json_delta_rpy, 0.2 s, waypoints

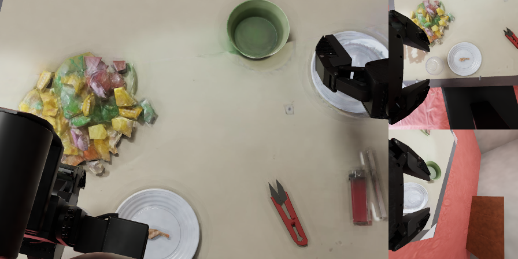R 477 -226 125, 81 12 -58, 14 -99 0, 82. L 219 178 55, 1 0 -100, -97 24 -1, 82. Camera 150 6 887, 24 -1 -97, -2 -100 0

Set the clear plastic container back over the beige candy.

{"left": {"position": {"x": 0.1, "y": 3.9, "z": 0.8}}}
